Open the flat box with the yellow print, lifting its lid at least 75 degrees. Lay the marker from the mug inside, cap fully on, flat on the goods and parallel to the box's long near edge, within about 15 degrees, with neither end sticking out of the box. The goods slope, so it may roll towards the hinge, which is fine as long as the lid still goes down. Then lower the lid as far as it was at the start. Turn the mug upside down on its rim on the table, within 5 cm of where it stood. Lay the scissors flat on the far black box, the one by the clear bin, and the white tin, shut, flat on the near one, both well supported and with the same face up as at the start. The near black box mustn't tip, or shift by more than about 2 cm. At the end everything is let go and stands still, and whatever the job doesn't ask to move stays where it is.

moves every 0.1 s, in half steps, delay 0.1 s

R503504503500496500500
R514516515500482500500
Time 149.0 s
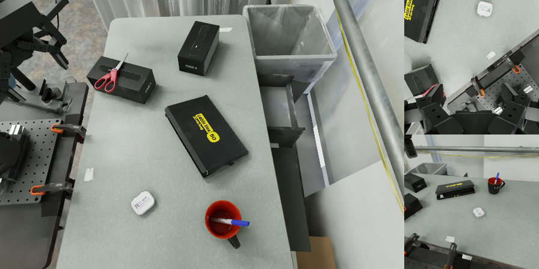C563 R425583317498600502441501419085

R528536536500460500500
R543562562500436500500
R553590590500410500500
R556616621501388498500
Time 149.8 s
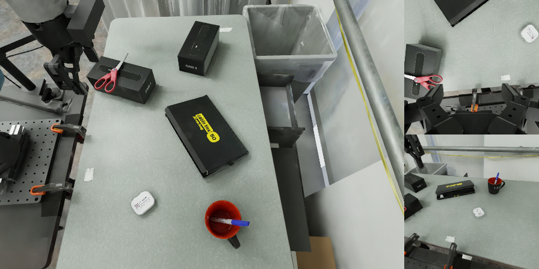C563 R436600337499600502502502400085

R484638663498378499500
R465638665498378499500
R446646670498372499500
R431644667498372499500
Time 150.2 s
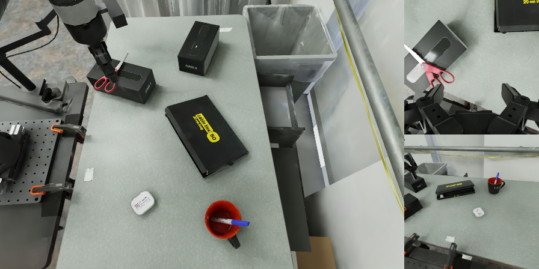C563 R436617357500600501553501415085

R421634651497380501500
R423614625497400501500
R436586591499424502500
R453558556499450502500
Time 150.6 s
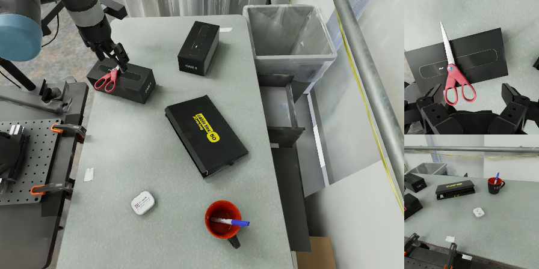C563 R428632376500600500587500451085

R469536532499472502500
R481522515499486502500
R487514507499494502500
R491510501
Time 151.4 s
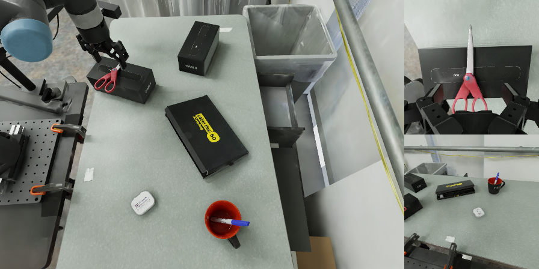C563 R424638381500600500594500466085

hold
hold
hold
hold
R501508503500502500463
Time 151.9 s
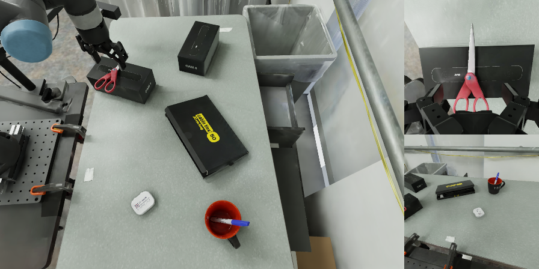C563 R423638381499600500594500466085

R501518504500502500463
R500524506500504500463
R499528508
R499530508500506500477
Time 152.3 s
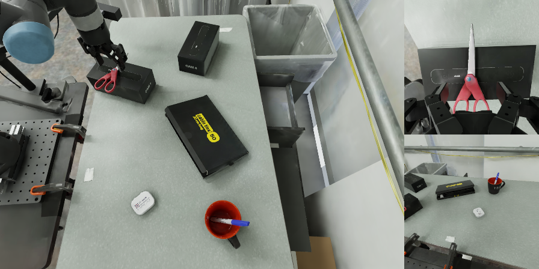C563 R423640382499600500594501465064

R500524506500506500491
R499522504500504500494
R499520502501502498494
R499516502501502498494
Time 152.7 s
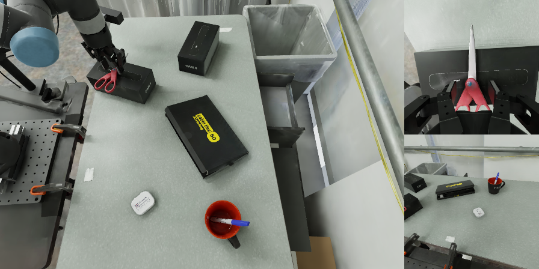C563 R423643382499600500593501464048

R499514502
R499510502500500500468
R500506500500500500468
R502504501500500500468
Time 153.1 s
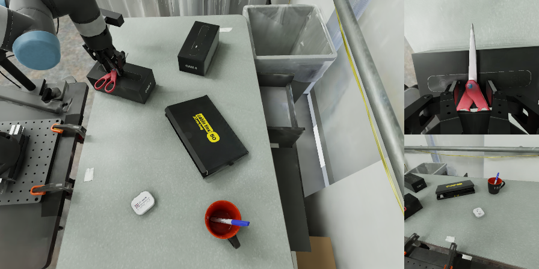C563 R423644382500600500593500463042

hold
R502500501500500500483
R500500500500500500485
R500500500500500500485
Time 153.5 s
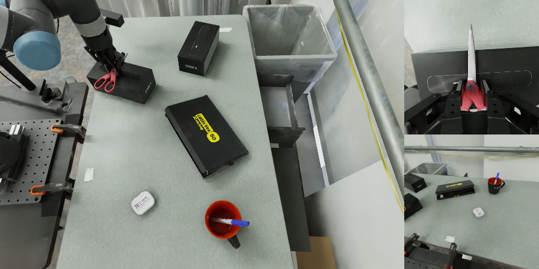C563 R423645382500600500593500463025

R500500500500500500485
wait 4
R500488500
R500476500
R500464500
R502458501
R504464501
R504474501
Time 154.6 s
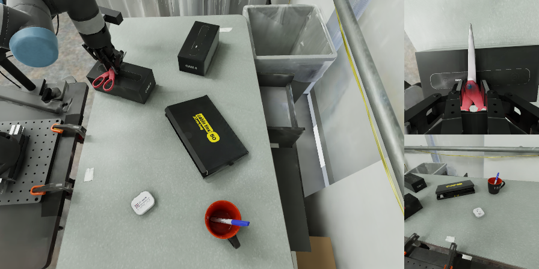C563 R422642382499600500593501463025

R506482502
R506488502
R506490502
R506490502
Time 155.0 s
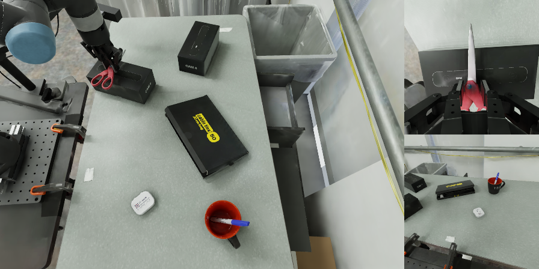C563 R422640382499600500593501463025

R506492502
R504494501
R502496501
hold
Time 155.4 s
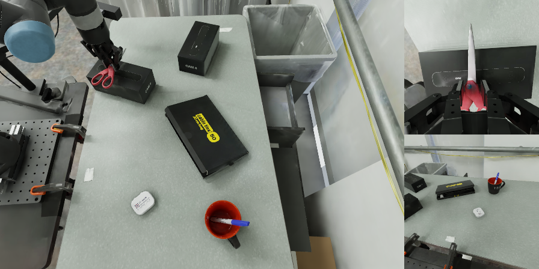C563 R423639382500600500593500463025

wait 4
R507500504
R527496515
R559490531
R598484550500498500490
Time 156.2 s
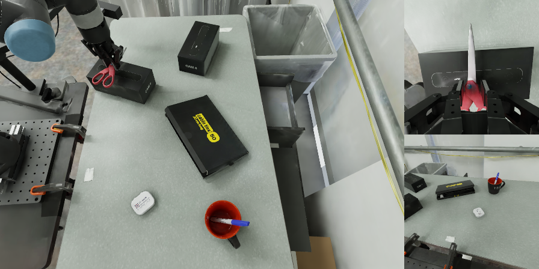C563 R424639383500600500593500463025

R635480570
R667478588499496502490
R691480604499494502490
R707486616499494502490
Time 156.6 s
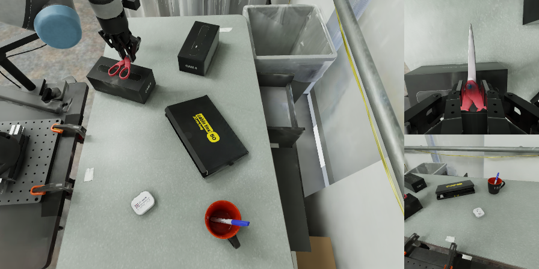C563 R439636390500600500593500464025

R714494620499492502490
R713504622500492500490
R704514619500492500490
R689522612500494500490
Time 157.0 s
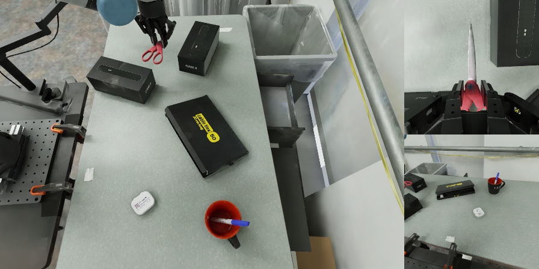C563 R465634404500600500594500466025

R669528604500494500490
R644532589
R613532573
R582528553
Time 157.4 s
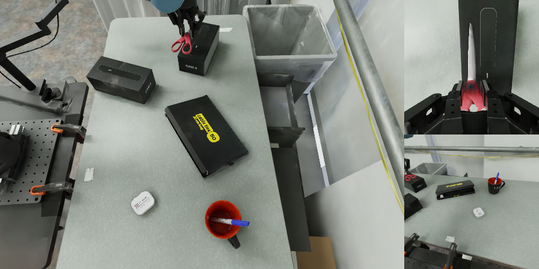C563 R486636416500600501595500468025

R550522535
R527516521
R511514512
R504512508
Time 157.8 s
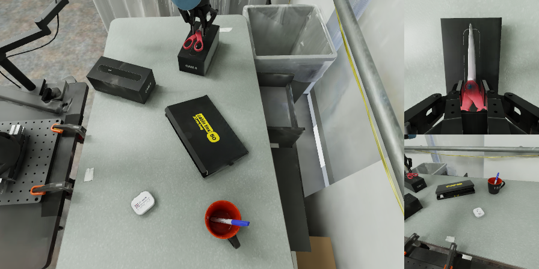C563 R494638421501600501595500469025

R498510506
R497506503
R496504501
hold
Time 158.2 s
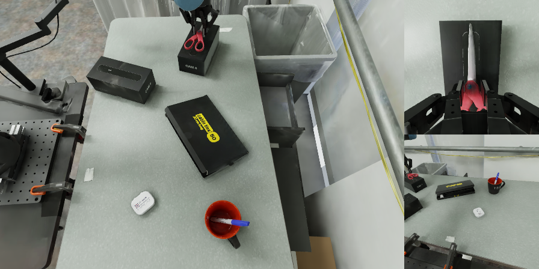C563 R495639422500600500595500469025

hold
hold
hold
hold
R501496498
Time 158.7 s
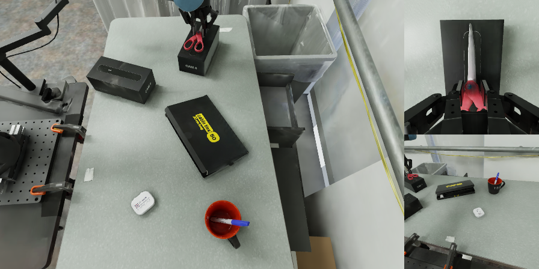C563 R494640422500600500595500469025

R503494499
R503494499
R503494499
R502494501
R502496501
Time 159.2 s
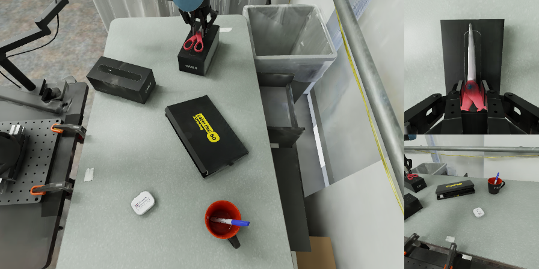C563 R494639422500600500595500469025

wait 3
R502508501
R502516501
R502522501
R502522501
R500528500
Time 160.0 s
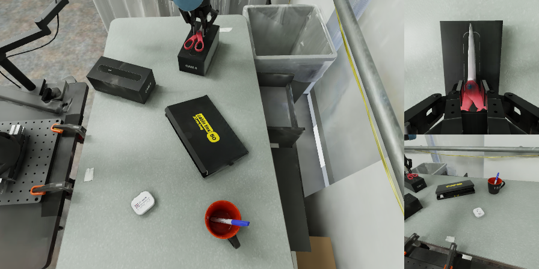C563 R495639422501600501595500469025

R498530499
R497530497
R497528497
R497524497497500503520
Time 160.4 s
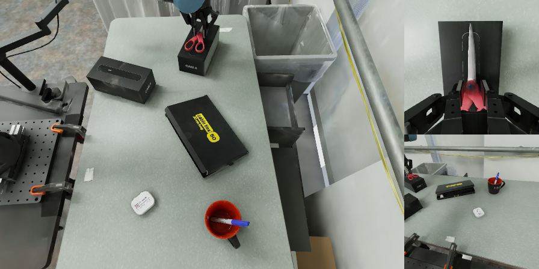C563 R495640423501600501595499469025

R497520497497500503520
R497518497497500503535
R496516499499500502535
R498500499499500502536
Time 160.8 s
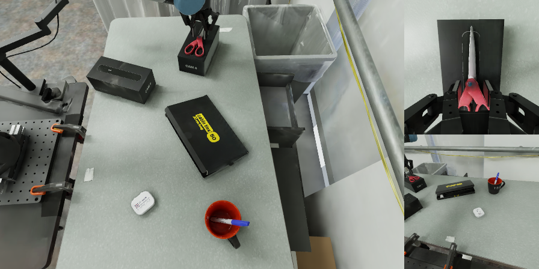C563 R495642422500600500595500469040

R498486499499500502524
R498472499500500500511
R500462500500500500510
R499464502
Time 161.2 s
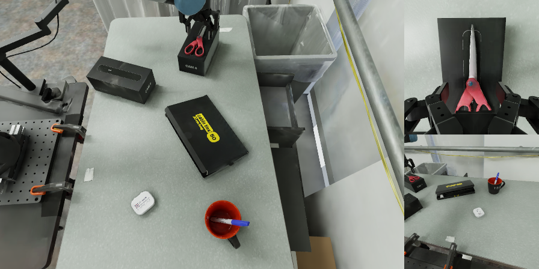C563 R494642422499600500595501469070

R501468503
R501474503
R501478503
R501482503
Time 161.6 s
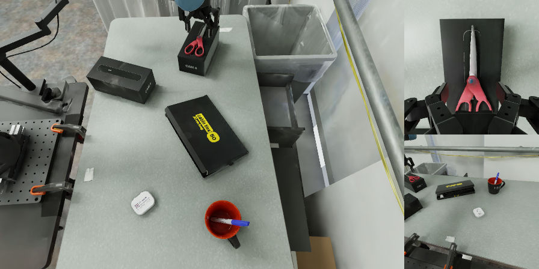C563 R494640422499600499595501469070

R501482503
R501484503
R501488503
R500494500
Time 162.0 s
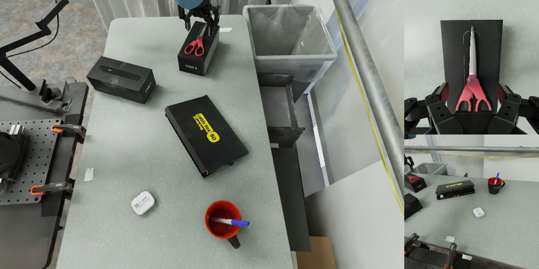C563 R494638422499600500595500469070

R500498500
hold
hold
R500504500
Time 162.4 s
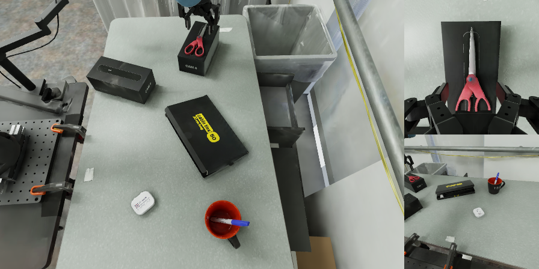C563 R495637422500600500595500469070

R500504500
R500504500
R500504500
R500504500
R500504500
R500504500
R507504479
R525506420500506500500
R547508330500514500500
R561508226500522500500
R550502254500520500500
R541504186500526500500
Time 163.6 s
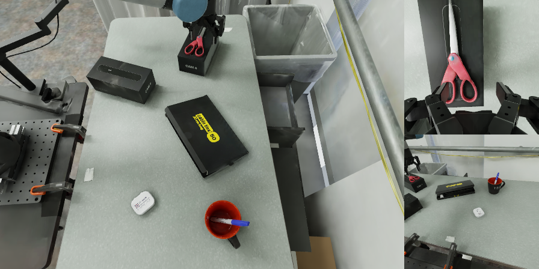C563 R499638406500600500594500465070

R522502257500520500500
R503506193500526500500
R495502264500522500500
R467508200500528500500
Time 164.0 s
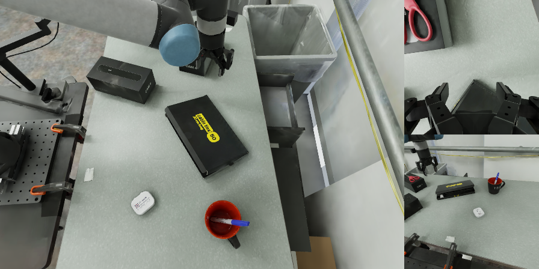C563 R503639373499600500590500457070

R468504270500522500500
R437510222501526498500
R445506290501520498500
R415510259501524498500
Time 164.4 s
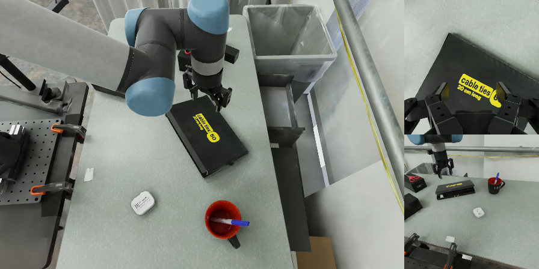C563 R500641342499600500585501448070

R392514256500526500500
R408510305500522500500
R403512323500520500500
R420508368500516500500
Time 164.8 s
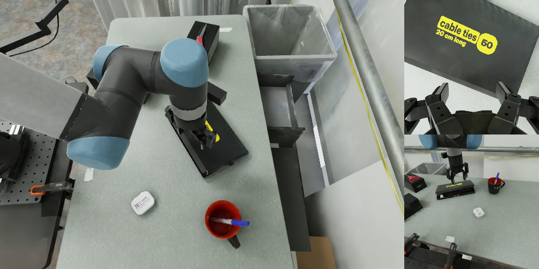C563 R489642315499600500580501440070

R441506408500512500500
R462502442500508500500
R477500467
R488498484
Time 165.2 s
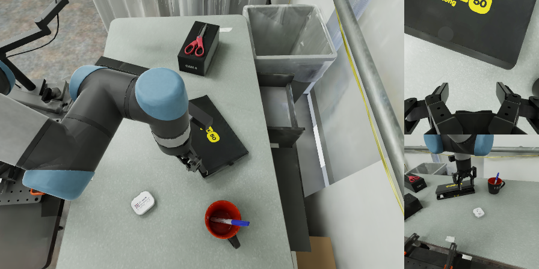C563 R482644302499600500577501436070

R492496491
R495496494
R497496495
R499498497
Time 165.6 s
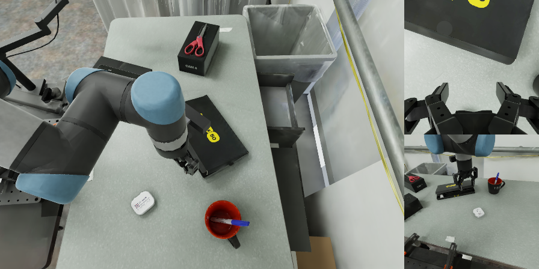C563 R481644301499600500576501436070

hold
hold
R473520464500504500500
R407564395500514500500
R336602341500524500500
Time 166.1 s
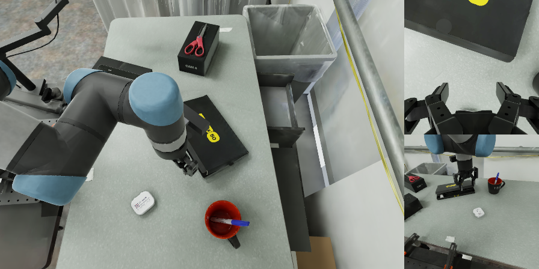C563 R480644299499600500576501435070

R350592358500522500500
R347586374500522500500
R392556422500514500500
R431534453500510500500
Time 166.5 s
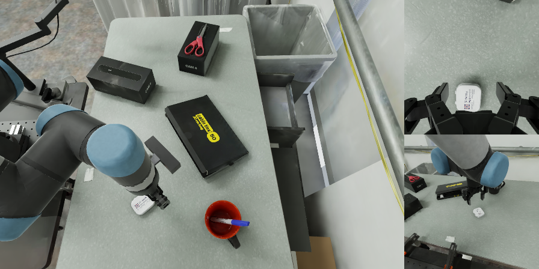C563 R462655282500600500570501428070

R462518475
R482510490
R493504496
R496502499
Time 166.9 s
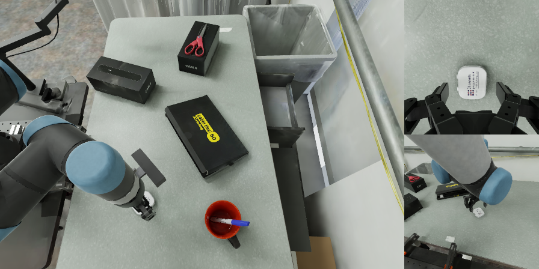C563 R456658278500600500567500426070

hold
hold
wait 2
R502504501500498500494
R502510501500498500494
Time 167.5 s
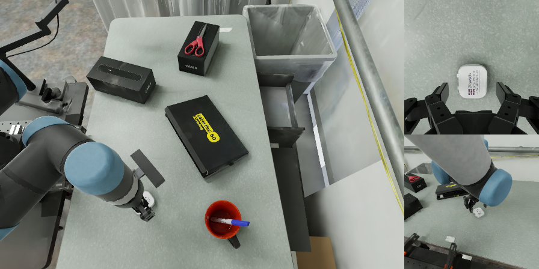C563 R456658278500600500567501426070

R502512501500498500494
R502516501
R501518503
R499518502
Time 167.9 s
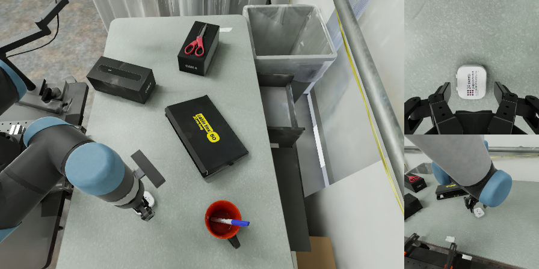C563 R456659277500600500568500426064

R499518502
R499516504
R499516504
R499514504
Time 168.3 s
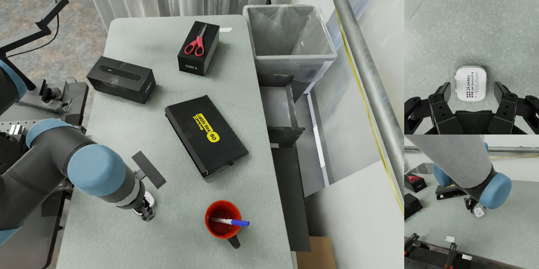C563 R456660277500600500568500426064

R499514504
R499514504
R499514504
R499514504
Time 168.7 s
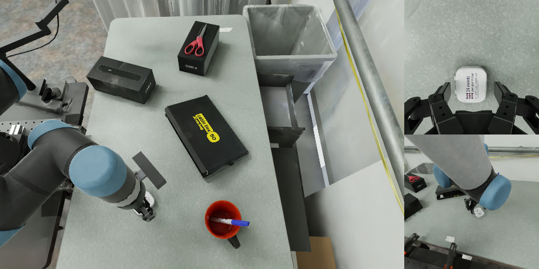C563 R456661277500600500568500426064

R499514504
R499514504
R499514504
R499514504
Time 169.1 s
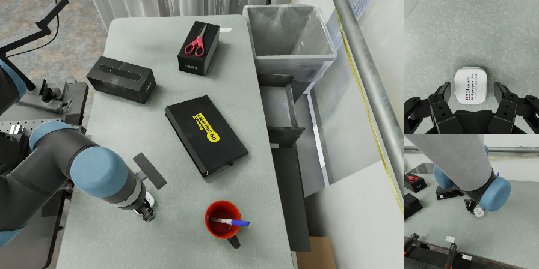C563 R456662277500600500568500426064

R499512504
R499510504
R499510504
R499508504
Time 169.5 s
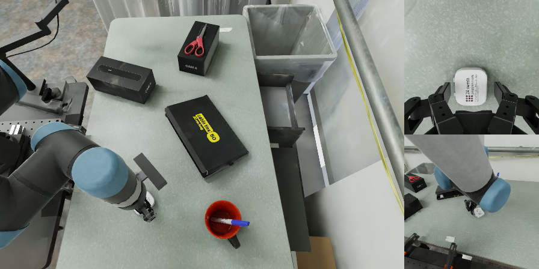C563 R456663277500600500568500426064

R499506504
R499504504
hold
hold
